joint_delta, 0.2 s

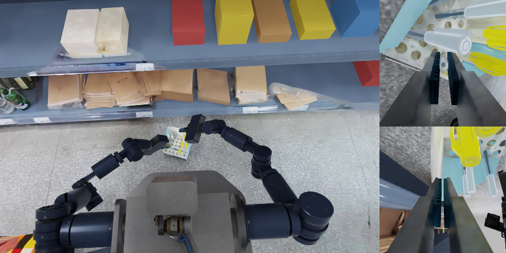R joints 150 -101 -3 29 113 -29 -57, 523 9 160, 23 68 -70, -94 33 0, 3. L joints -107 -85 147 -80 -30 51 -68, 440 93 122, 19 -56 -80, 27 -76 60, 8. Camera -3 -43 1445, 39 0 -92, -4 -100 -2

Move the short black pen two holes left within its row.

R500500500500500500499497 L484472513466569601449492
